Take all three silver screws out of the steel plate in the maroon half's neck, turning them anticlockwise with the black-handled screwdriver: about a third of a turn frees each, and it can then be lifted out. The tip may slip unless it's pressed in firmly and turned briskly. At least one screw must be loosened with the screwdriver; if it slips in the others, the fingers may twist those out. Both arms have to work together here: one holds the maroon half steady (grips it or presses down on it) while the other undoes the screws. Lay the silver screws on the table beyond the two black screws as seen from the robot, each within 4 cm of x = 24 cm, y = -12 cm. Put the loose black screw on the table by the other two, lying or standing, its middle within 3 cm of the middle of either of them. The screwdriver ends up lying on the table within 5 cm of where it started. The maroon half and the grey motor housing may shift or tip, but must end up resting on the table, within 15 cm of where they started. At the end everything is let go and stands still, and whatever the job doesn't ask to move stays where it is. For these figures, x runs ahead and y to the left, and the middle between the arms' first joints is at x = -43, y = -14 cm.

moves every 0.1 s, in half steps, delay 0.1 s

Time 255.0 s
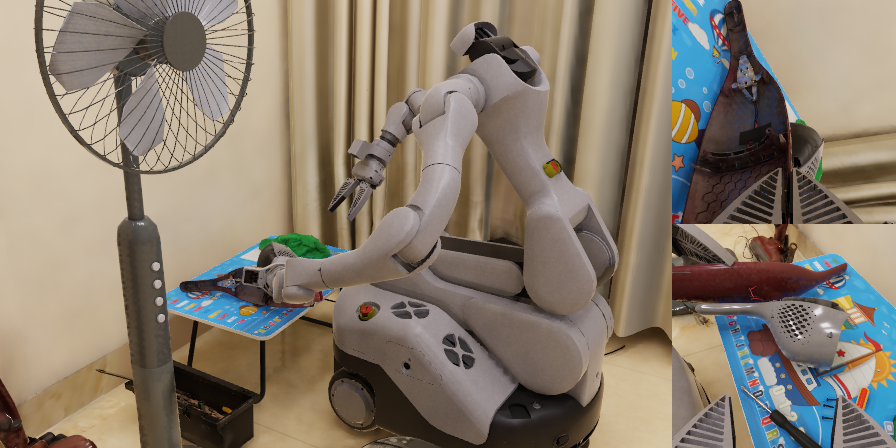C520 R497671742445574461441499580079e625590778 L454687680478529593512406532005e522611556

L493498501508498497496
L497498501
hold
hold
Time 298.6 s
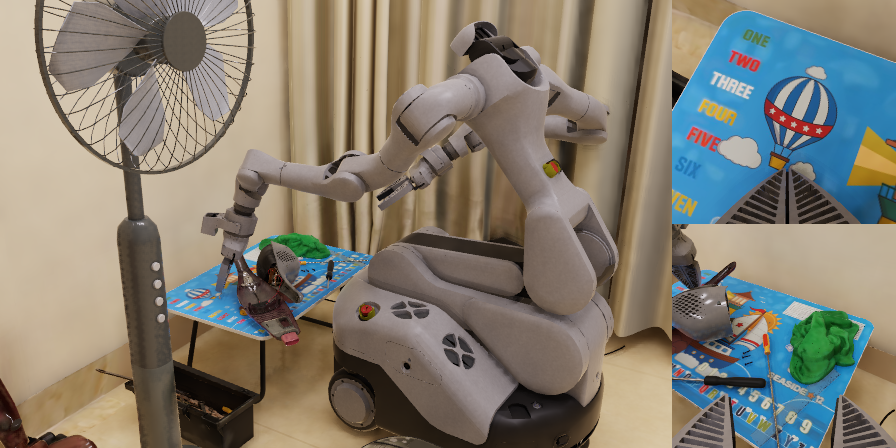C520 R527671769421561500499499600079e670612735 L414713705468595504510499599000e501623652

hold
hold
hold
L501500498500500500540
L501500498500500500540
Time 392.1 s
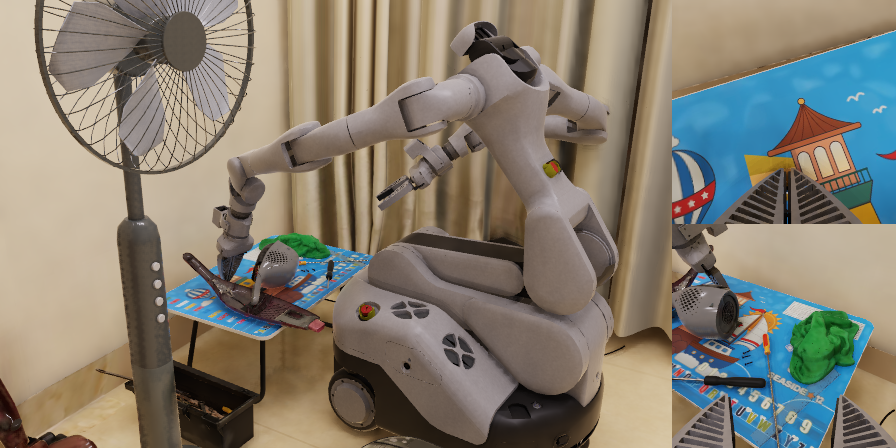C520 R527671769421561500499499600080e670612735 L415715728475592529574499568002e476587650

L498496528505500504500
L503500526
L502500523504500502500
L500498518e503506499
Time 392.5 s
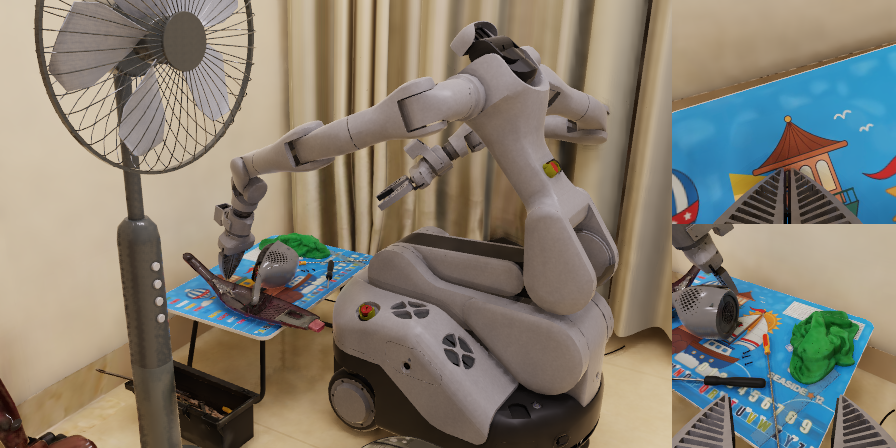C520 R527671769421561500499499600080e670612735 L415715732473591531573499568002e477587652

L501498512501502503500
L510506507
L507504508502500501500
L501500512
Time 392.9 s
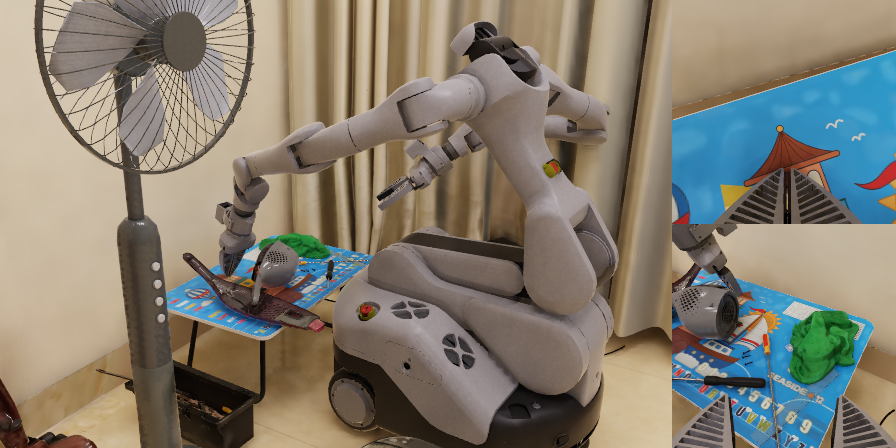C520 R527671769421561500499499600080e670612735 L415715735471590532574499567002e478588653

L501500512504500502500e503498504
L500498509
L492490507
L494494504
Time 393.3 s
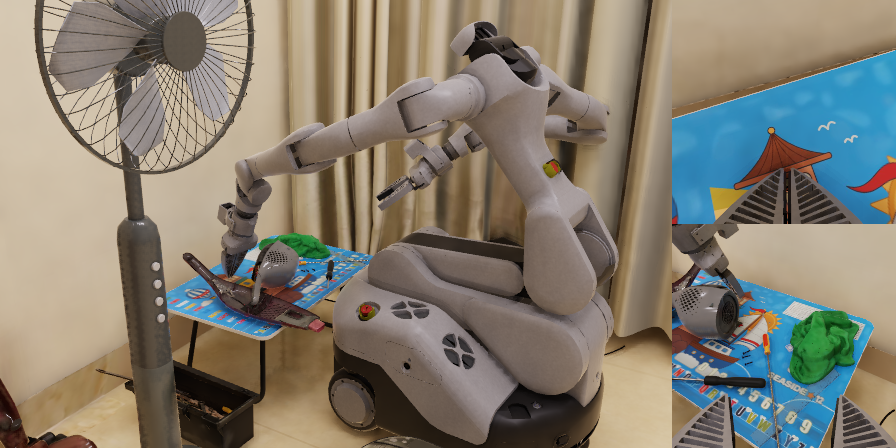C520 R527671769421561500499499600080e670612735 L416715736471590534574499567002e478588653

hold
hold
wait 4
L502500510501500503500
L504500520
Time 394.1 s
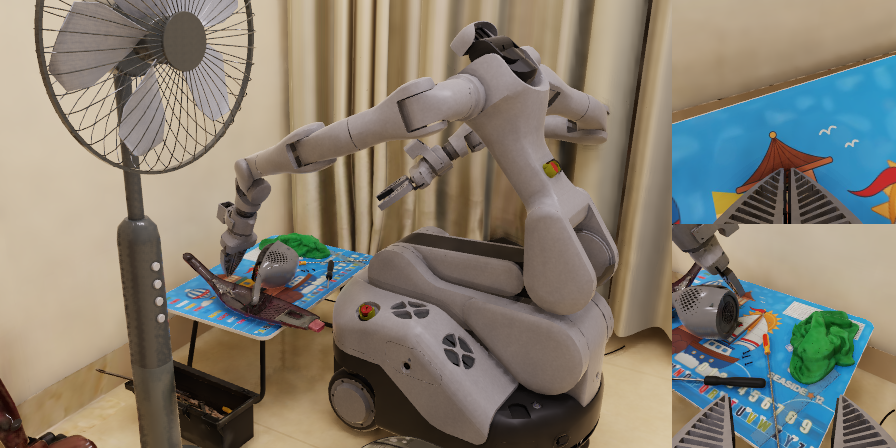C520 R527671769421561500499499600080e670612735 L415715737470589534574499567002e478588653

L510502525503498504500
L509502524e506510505
L510502525504498502500
L515508520504498502500
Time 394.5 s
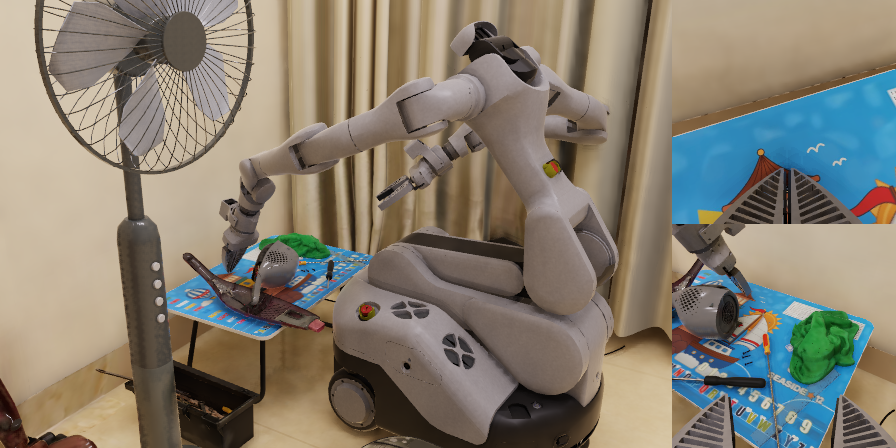C520 R527671769421561500499499600080e670612735 L415714742467588535573500568002e480589655

L512506521
L511502523504498502500e509502513
L510500525504498502500
L503496526505498504500
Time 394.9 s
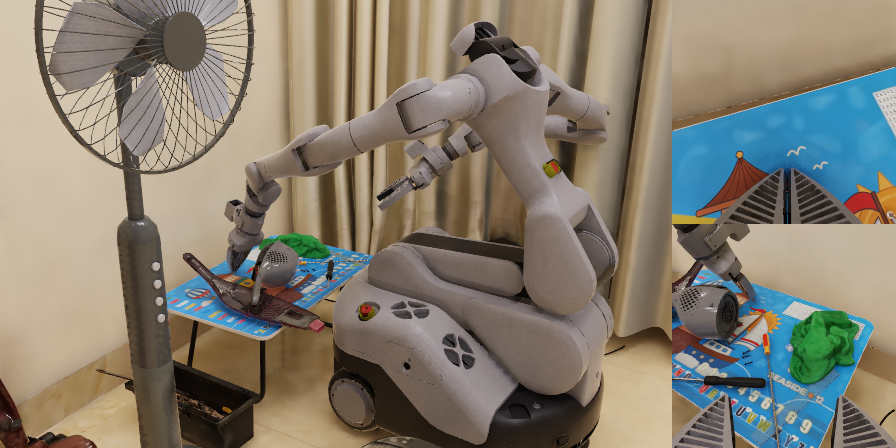C520 R527671769421561500499499600080e670612735 L418715746466587537572499569002e481591657

L506498525
L513502524504496502500
L516502523502494501500
L518502522502494501500
